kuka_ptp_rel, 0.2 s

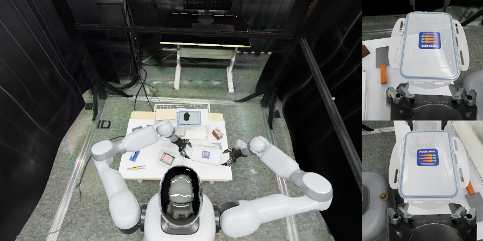R joints 69 17 -121 101 50 -10 -51, 406 -268 179, 10 52 -85, 98 -20 -1, 82. L joints -20 -58 60 -89 -37 33 54, 448 -66 174, -12 -54 -83, -98 20 1, 82. Camera -140 5 1406, 57 0 -82, 1 -100 1

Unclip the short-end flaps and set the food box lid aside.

R: PTP_REL {A1 1.39, A2 -1.82, A3 -0.84, A4 -1.79, A5 -2.49, A6 1.59, A7 -2.82}
R: GRIP(70.3)
L: PTP_REL {A1 -1.17, A2 -2.20, A3 1.92, A4 -0.18, A5 -3.48, A6 1.32, A7 -4.04}
L: GRIP(70.4)
